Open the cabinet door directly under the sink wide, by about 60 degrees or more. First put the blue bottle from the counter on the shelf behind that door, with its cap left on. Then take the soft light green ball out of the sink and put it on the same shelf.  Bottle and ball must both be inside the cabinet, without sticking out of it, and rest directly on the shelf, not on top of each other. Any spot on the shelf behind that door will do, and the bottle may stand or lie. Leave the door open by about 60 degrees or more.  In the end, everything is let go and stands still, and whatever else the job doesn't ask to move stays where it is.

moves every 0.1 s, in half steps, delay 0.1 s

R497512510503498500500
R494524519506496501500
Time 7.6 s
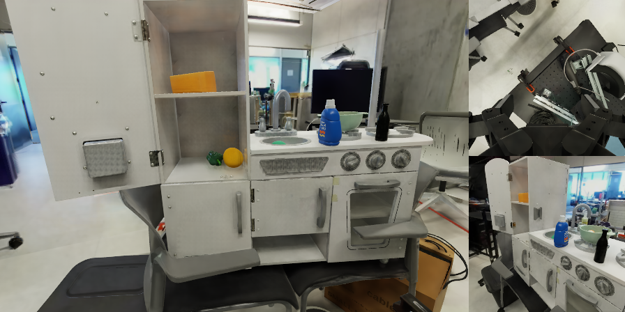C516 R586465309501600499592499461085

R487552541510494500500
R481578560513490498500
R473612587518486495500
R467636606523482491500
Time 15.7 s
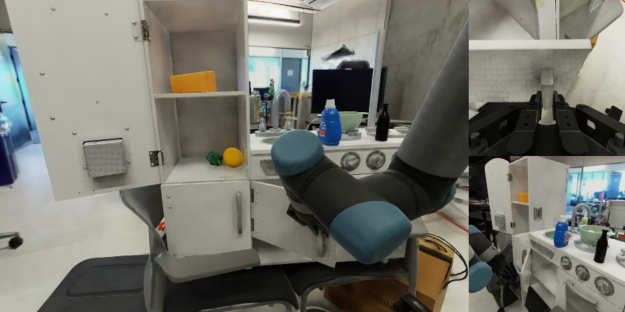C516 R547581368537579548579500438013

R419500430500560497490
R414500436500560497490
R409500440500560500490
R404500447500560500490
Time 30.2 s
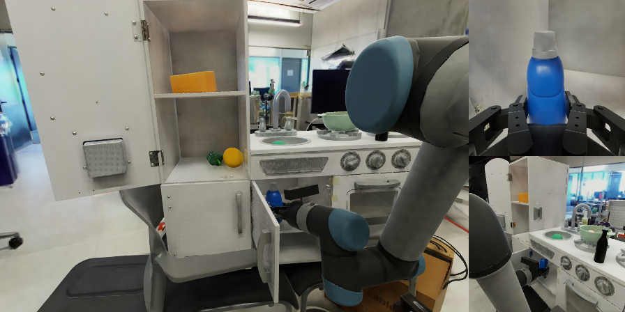C516 R528589419462527589592500539042

R486530529
R491524519
R495518511
R496510505
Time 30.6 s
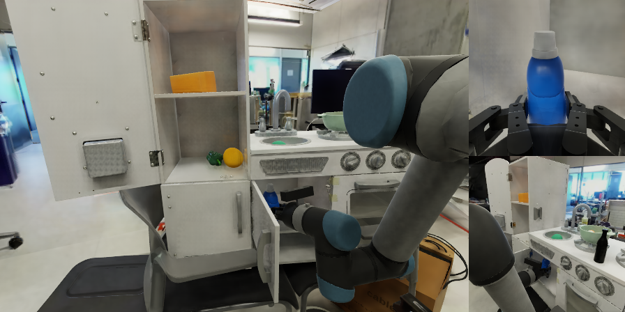C516 R526592423461526588592500540042

R498506501
hold
hold
hold
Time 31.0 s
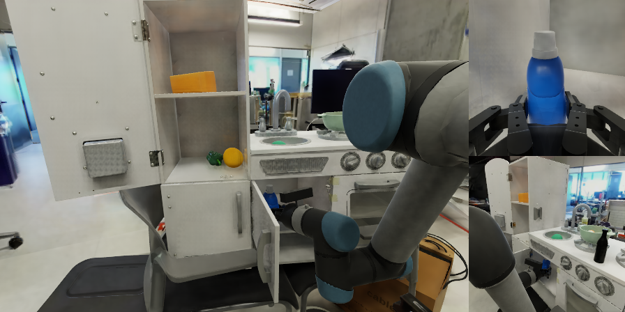C516 R526593423461526588592500540042

hold
R500500500500500500517
R503500500500500500517
R503500500500500500517
R503500500500500500517
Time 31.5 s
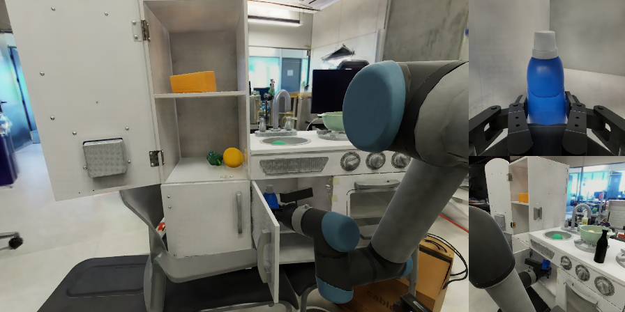C516 R526593423461526588592500540042

R507496485500500500517
R514494471
R522486455499502498500
R527476444496504498500
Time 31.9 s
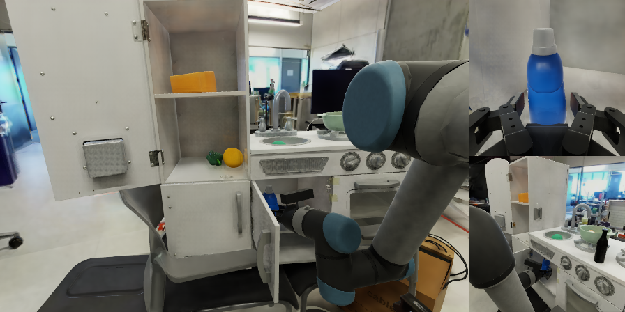C516 R526594422461526588591501540059

R532464438495506496500
R534456434492508496500
R539440426488512494500
R542428421485514493500
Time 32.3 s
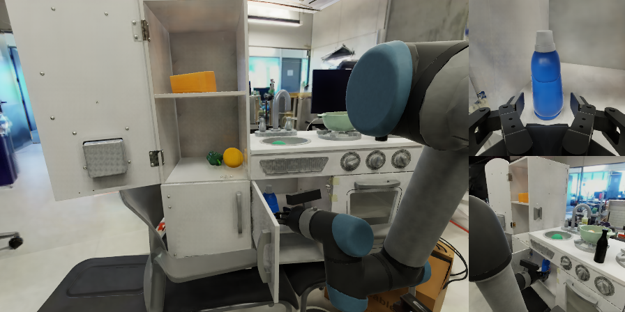C516 R530592414463529588592501539059

R543410416480516492500
R543396411476518490500
R539386416473516490500
R535380421471516491500
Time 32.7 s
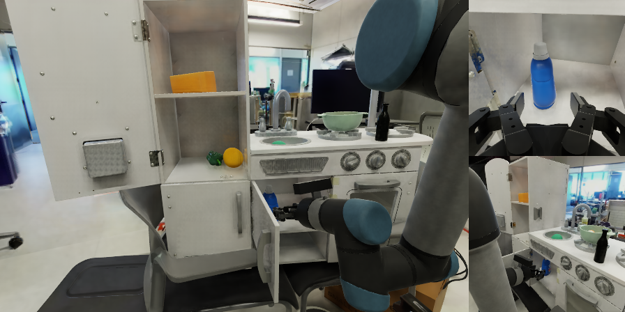C516 R535583404469538587594501533059

R529376430470512489500
R525372438469510490500
R522362448466504490500
R518354456463500489500
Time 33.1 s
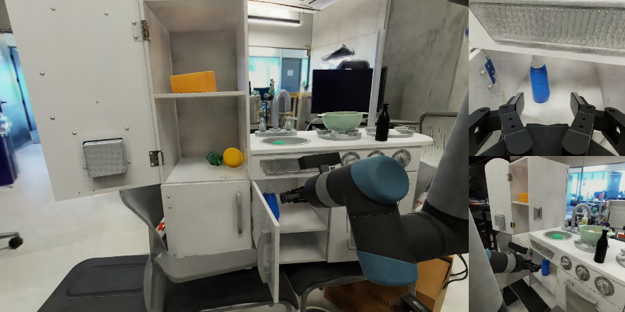C516 R539569396476550583596500527059

R514346468459492487500
R512340479458486486500
R510344493457476484506
R509348506456470482506
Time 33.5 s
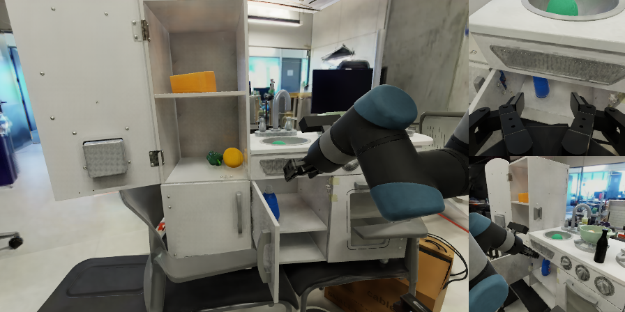C516 R540552392477565573596500530059

R506356525455460481508
R504362541456452479508
R503374567457442477505
R502384589457436474500
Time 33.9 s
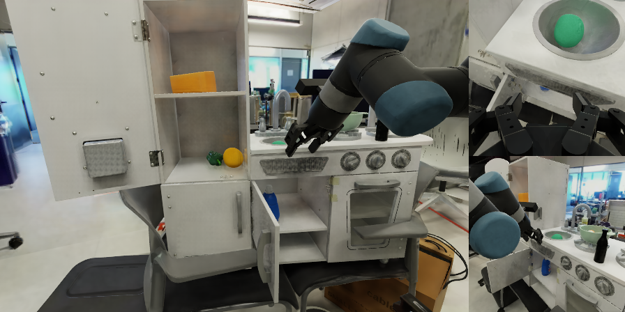C516 R541537394473579555590500544066

R501408616459428470500
R502430638463424468500
R502462653467424467500
R502488660471426469500
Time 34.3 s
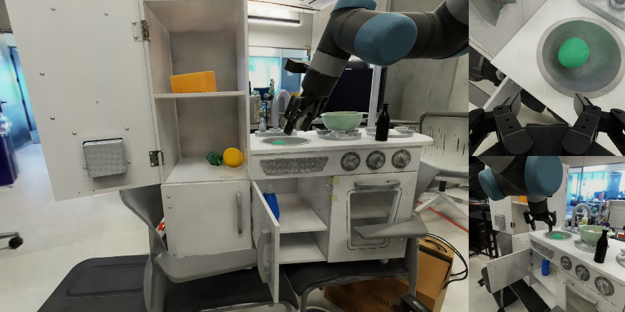C516 R540526407472591531574500567068

R503504640479438473500
R504514620485450479500
R505514587490464485500
R505512563495476489500
